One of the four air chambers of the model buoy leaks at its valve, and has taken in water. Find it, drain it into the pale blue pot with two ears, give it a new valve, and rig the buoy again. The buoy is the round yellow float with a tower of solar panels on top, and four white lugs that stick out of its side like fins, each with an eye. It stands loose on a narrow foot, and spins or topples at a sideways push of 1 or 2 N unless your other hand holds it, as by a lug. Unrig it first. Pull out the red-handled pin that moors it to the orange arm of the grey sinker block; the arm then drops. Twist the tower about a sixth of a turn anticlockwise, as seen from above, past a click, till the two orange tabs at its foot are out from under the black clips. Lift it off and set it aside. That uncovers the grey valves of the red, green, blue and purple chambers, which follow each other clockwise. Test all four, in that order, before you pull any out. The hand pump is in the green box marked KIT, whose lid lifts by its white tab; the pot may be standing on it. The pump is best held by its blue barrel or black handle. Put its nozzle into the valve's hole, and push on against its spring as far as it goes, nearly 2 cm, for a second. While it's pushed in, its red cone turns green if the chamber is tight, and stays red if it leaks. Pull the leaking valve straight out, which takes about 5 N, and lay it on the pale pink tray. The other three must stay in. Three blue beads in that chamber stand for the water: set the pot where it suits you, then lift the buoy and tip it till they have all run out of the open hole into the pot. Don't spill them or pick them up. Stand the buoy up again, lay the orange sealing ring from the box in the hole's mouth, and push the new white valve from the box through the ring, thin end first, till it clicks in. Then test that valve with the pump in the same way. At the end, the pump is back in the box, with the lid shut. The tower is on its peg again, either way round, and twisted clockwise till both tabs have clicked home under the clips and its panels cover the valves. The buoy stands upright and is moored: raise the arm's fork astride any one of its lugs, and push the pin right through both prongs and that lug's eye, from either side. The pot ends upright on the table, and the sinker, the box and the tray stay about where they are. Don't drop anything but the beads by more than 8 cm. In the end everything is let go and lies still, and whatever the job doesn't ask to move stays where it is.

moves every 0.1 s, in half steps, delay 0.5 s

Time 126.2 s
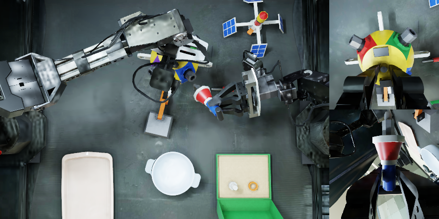C585 R525687270405521478529583453019 L509697306497600502596503473016

L505498489
L503498491
L504498492
L502498496
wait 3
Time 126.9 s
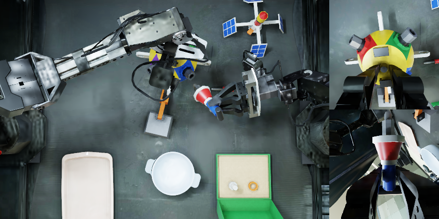C585 R525687270405521478529583453019 L508697306497600503596504473016

hold
R505510514504492495490
R511516527509484492490
R507514529507488493490
